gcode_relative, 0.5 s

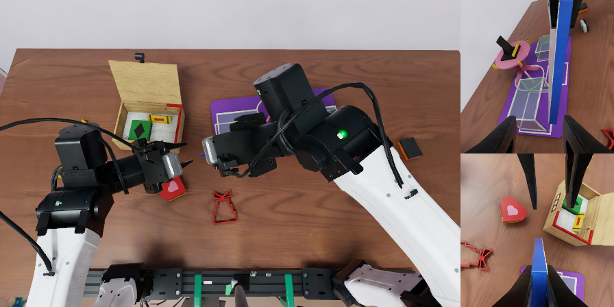R 254 42 306, 12 68 -73, 89 25 38, 9. L 259 125 274, 45 -81 -38, -87 -30 -40, 32. Camera 67 36 793, 35 -1 -94, 0 -100 1

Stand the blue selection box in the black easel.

T1 G91 G1 X0.3 Y0.1 Z-0.1 A-0.1 B0.2 C0.0 S0.0
T2 G91 G1 X-0.4 Y0.6 Z-0.5 A-0.2 B0.5 C-0.1 S33.0
